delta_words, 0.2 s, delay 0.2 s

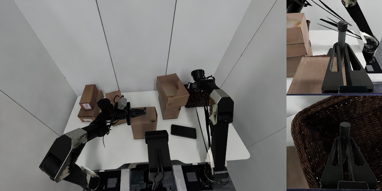R 355 656 646, 16 75 64, 96 5 -29, 11. L -13 506 338, 100 1 6, 6 0 -100, 9. Camera 799, -2 75 66, 100 3 0

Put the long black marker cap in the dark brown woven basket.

R right 14 down 95 away 19 tipnear 4 cw 4 tipright 1 close 11 L left 1 down 1 close 9
